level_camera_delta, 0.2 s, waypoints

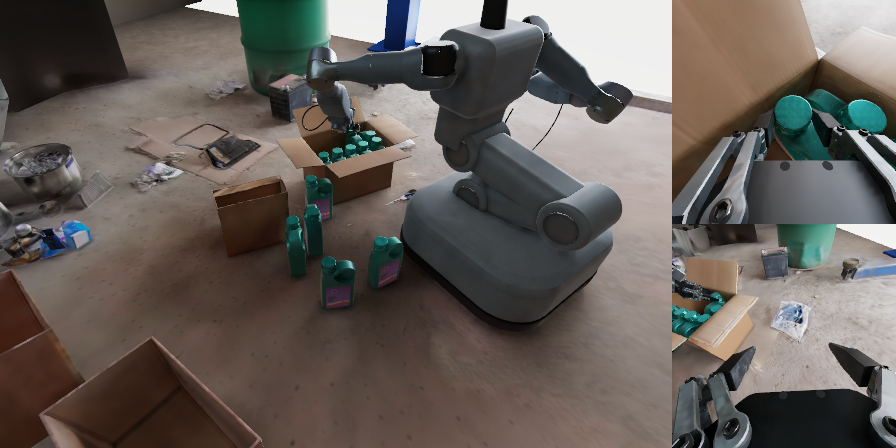R 567 744 1643, -62 59 51, 64 1 77, 101. L 76 881 1610, 20 64 74, 97 0 -25, 48. Camera 1105, 0 68 73, 100 0 0

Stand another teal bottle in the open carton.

L498506498499500501457
